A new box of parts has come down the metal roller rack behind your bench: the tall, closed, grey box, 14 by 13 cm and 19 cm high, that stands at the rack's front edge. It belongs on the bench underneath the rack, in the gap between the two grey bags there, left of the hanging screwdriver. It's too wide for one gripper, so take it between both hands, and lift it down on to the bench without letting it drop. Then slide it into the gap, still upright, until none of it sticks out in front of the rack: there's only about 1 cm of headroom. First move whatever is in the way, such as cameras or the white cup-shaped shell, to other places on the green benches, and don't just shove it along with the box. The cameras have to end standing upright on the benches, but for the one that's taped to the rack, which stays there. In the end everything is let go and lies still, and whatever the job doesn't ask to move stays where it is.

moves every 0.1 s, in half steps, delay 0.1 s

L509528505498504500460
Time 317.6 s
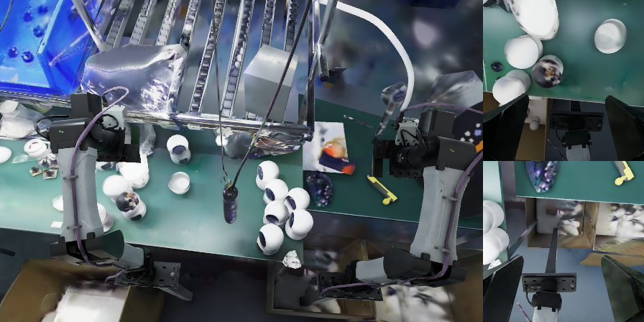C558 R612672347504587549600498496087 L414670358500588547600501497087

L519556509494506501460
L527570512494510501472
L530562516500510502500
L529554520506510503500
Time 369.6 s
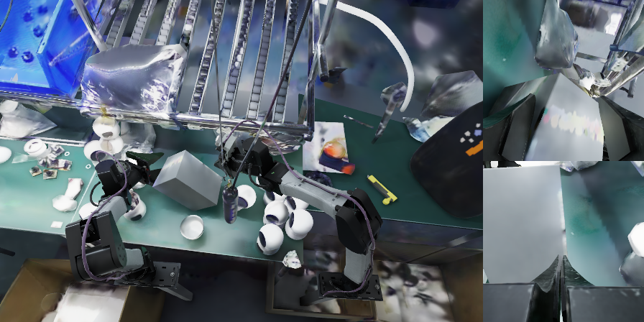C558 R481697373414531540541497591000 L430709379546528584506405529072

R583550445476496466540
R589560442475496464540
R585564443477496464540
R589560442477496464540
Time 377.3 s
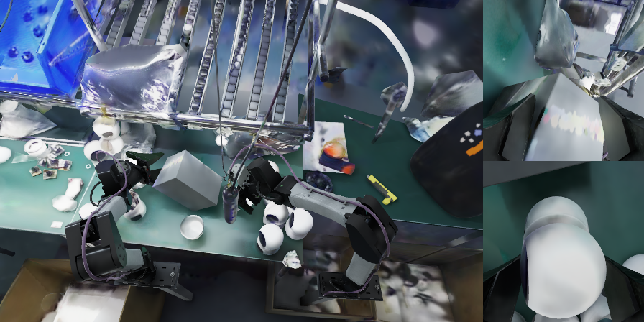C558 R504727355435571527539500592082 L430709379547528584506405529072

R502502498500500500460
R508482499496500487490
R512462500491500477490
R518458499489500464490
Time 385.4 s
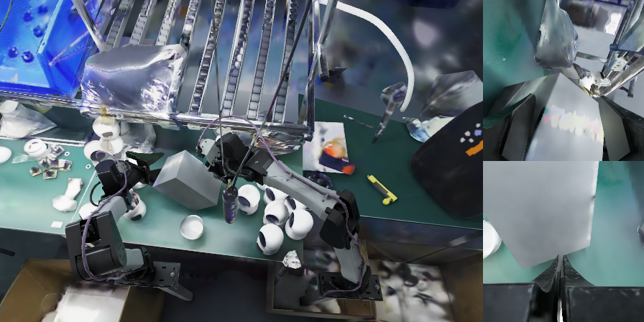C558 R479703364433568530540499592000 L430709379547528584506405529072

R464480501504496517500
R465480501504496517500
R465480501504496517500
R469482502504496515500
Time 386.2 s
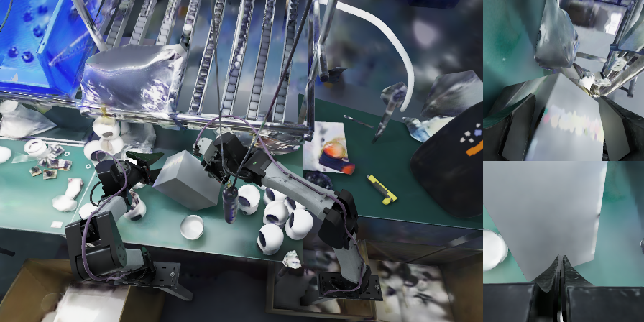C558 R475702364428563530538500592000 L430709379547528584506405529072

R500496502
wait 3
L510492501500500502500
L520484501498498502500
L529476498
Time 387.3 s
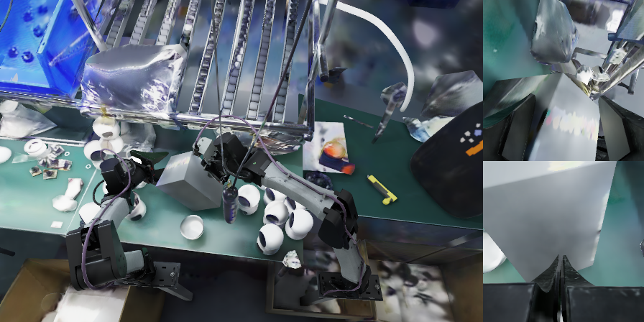C558 R475701364428562530538500592000 L436705378548529583507405530072

R519450495507500509500 L531474494492502501500
R531454494507500509500 L529476492492504503500
R542456492507502509500 L530476490492504503500
R546456492508500511500 L524478485492504503500
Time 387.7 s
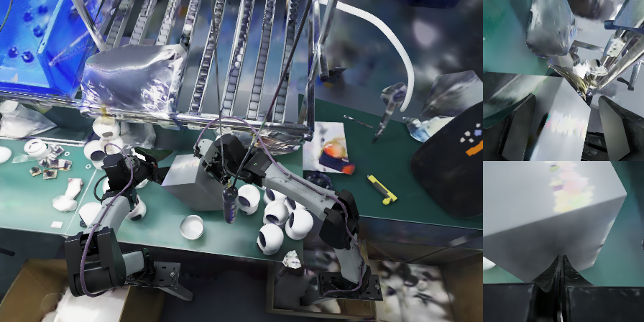C558 R477703362429564529538501592000 L441702377552532579507406533072

R543456498510500514500 L523482479492506503500
R544462504512500514500 L520486475492508503500
R542466506512500512500 L520490471493512503500
R538470503512500512500 L524512461492514503500
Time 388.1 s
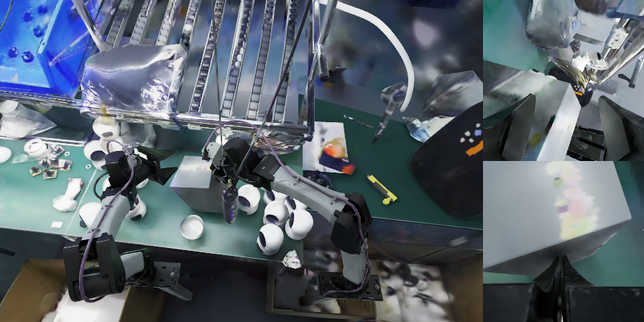C558 R482704361429564530539501592000 L443700375554535577508407537072

R532468501512498512500 L529534454488514502500
R532470501514496514500 L533542452490516503500
R532472501514496514500 L535550450492516503500
R536476499514496512500 L534548456493514503500
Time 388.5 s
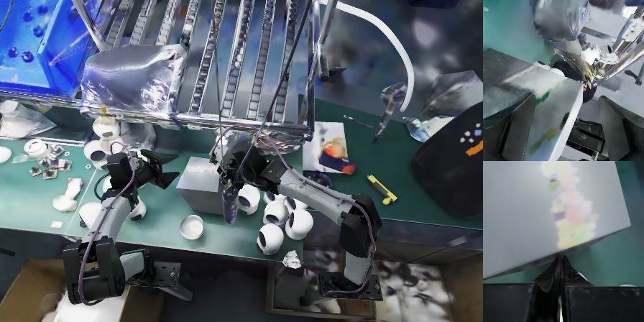C558 R488707360429564530540501592000 L446704371557539573509409541072

R536476499512496512500 L534540460499512504500
R535474499514496512500 L531538464501512504500
R536474499512498512500 L527540469501510506500
R532472501513498510500 L520542475503508507500
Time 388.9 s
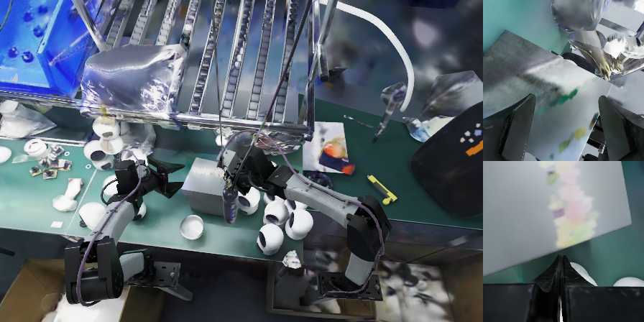C558 R493711358429563530540501592000 L450711366561543567511412547072

R526470504513498510500 L515544480503506507500
R518466505513496510500 L510538485503504507500
R512474502509496507500 L505520495505502505500
R508480501507496505500 L502506498507502505500
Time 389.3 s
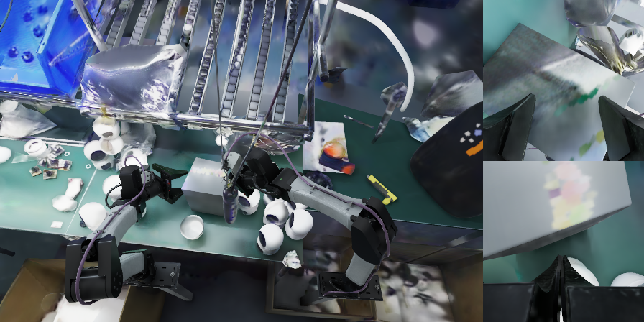C558 R495712358428562531540501592000 L452716363562544565512413548072

R506486499506496503500 L500502500507500505500
R506492499506496503500 L500502498507500505500
R505498497504496503500 L500500500507500505500
R503504494502496500500 L500498500507500505500
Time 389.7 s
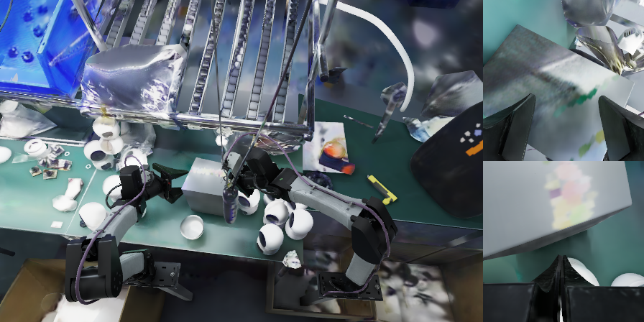C558 R495712358428562530539501592000 L452716364562543565512412546072

R503508494 L498496500507500505500
R503512494 L498494500507500505500
R505512497 L498494500507500505500
R507512497 L500494500507500505500
R506510499 L500494500507500505500
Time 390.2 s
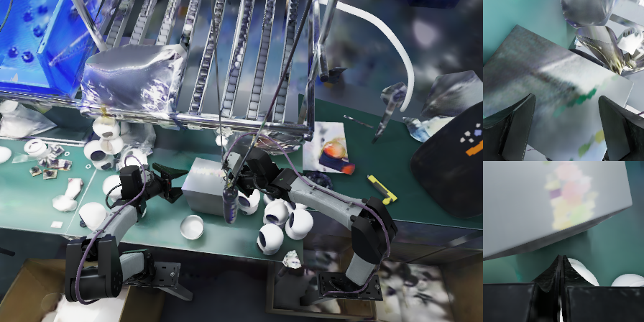C558 R495712358428562530539501592000 L452716364562543565512412546072

R506508499 L500494500507500505500
R506508499 L498496500507500505500
R506508499 L498498500506500503500
R504506499
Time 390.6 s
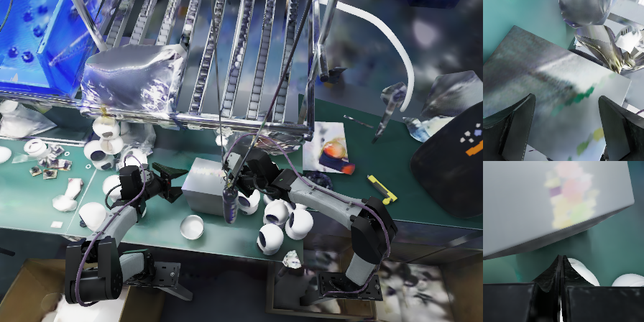C558 R495713358428562530539501592000 L452715364562542566513411544072

hold
R500494500 L500504498
R500494500 L500506498
R500494498 L500504498
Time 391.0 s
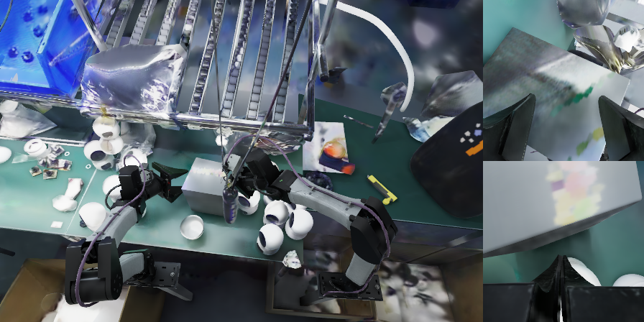C558 R495714357428562530538500592000 L452715364561542567514411543072

R500494498
R502494500
R502494500
R502494500
R500494498
R477510505498500498500 L510510497
R452528511 L523518497
R455526516499502496500 L521518497
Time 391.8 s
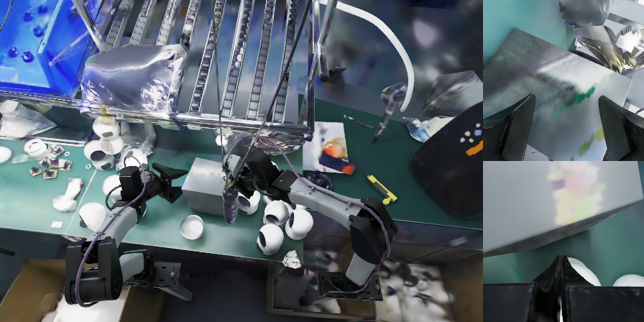C558 R495714357427562530538500593000 L452716363562542567514411542072

R438516511500500500500 L535498493501502496500
R430496508501500506500 L548482489503506494500
R428472510506500513500 L554480475501514490500
R418458507509496521500 L560478458500528486500
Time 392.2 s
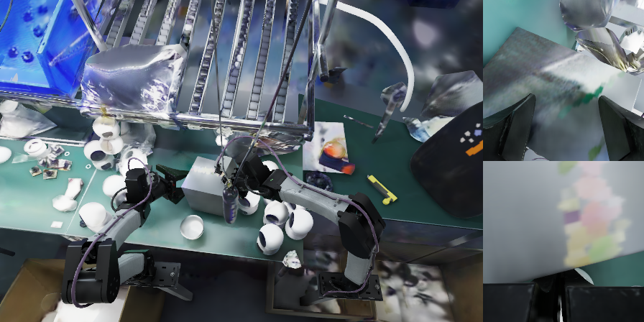C558 R490718358429565527536501593000 L455716364558542570515410542072

R413440504512492530500 L564472448499538480500
R405426503513490536500 L571464443499544478500
R400422506513490536500 L559446452503542478500
R396418509513492536500 L548430460507540479500
